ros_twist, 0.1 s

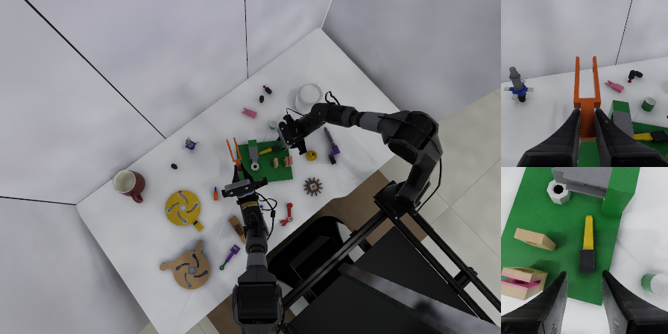R 383 -127 63, 15 49 -86, 96 -29 0, 32. L 396 59 142, 86 -39 -32, -38 -92 8, 14. Camera 240 140 1022, 15 -12 -98, -63 -78 0

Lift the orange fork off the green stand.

right_twist: {linear: {x: 0.000, y: 0.000, z: 0.000}, angular: {x: 0.00, y: 0.00, z: 0.00}}
right_gripper: {position: 0.032}
left_twist: {linear: {x: 0.030, y: 0.059, z: -0.138}, angular: {x: 0.18, y: 0.22, z: 0.15}}
left_gripper: {position: 0.009}
